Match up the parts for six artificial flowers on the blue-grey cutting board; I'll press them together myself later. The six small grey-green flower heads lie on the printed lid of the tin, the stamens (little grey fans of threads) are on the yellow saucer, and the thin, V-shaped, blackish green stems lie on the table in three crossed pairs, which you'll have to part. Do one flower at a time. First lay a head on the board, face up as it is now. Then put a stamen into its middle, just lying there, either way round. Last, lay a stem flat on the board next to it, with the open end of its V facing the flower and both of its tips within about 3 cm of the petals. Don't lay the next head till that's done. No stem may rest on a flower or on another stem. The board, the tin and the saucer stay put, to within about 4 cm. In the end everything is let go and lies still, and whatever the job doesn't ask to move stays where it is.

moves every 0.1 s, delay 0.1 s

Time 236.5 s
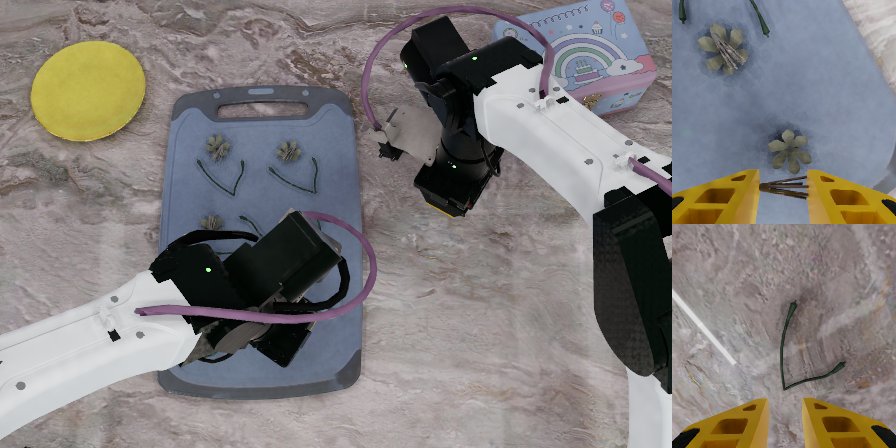C568 R529707345501600499553500585017 L479702309515597521582499443024

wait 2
R498504504502500500500 L505504503501500499500
R496509507504500501500 L509507506502500497500
R495515506503500501500 L509513506502500498500
R496521505503501501500 L507519504500500500500
R499526501501501500500 L504521502
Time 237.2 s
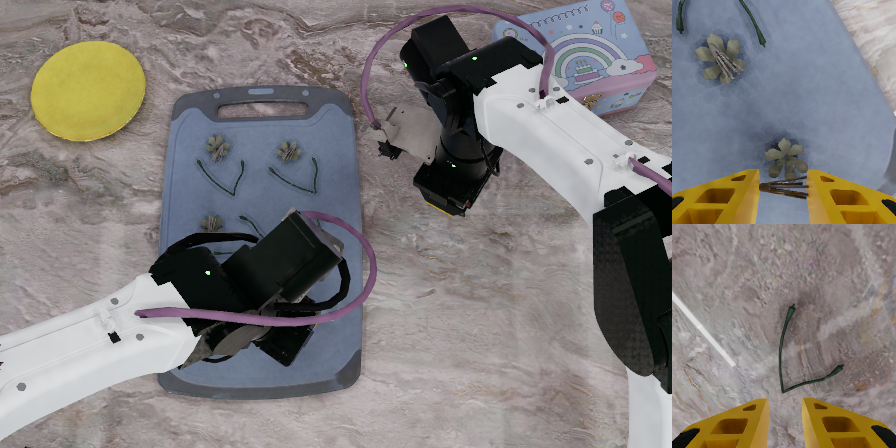C568 R528707346500600501553500585017 L480703310518596523582498443024

R500527498 L502521501498500503500
R500523498500501499500 L500517500498500503500
R499519500 L501512501
R498517501 L501510501
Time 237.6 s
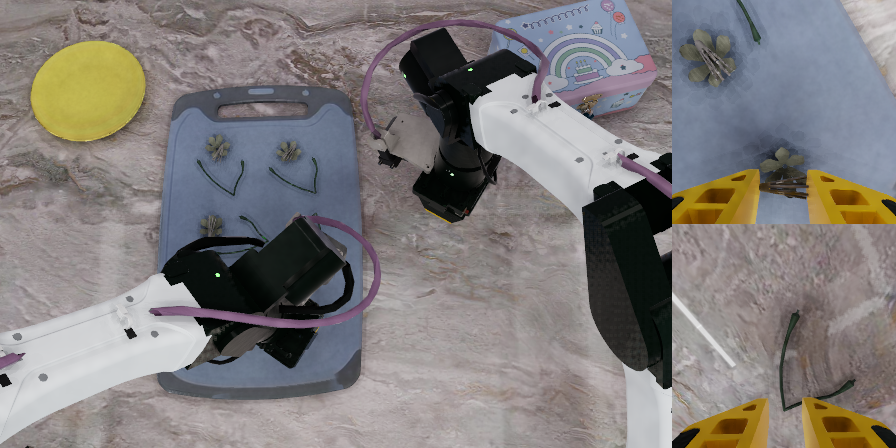C568 R529711346500600500553500585017 L480706310517596522582499443024

R499518500 L501510500
R499519499 L500510500
R500519497499501499500 L500511500
R500519497 L500509500
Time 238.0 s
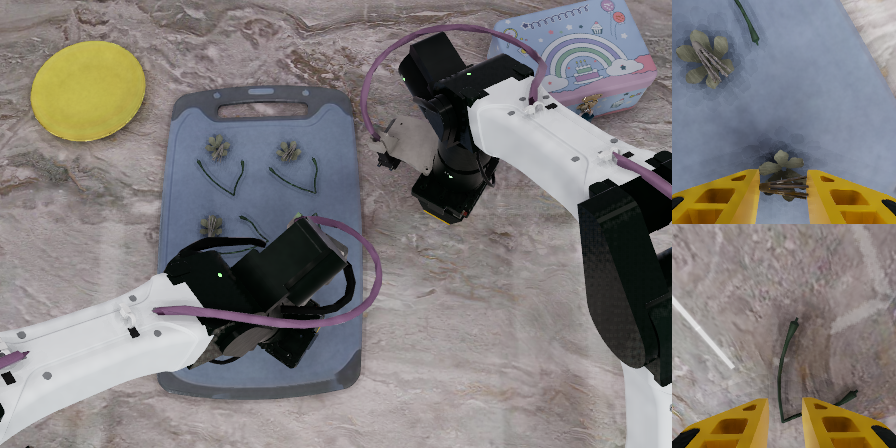C568 R529714346500600500553500585017 L480707310516596522582499443024

R500516497 L500505500
R500513497
R500512498
R500511498
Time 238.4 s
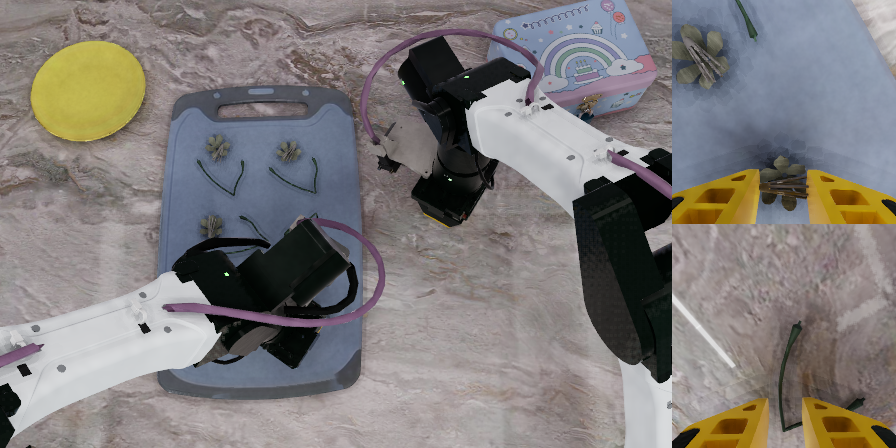C568 R529715346501600499553500585017 L480709310515597521582499443024

R500511498
R500511498
R499509499
R499506500
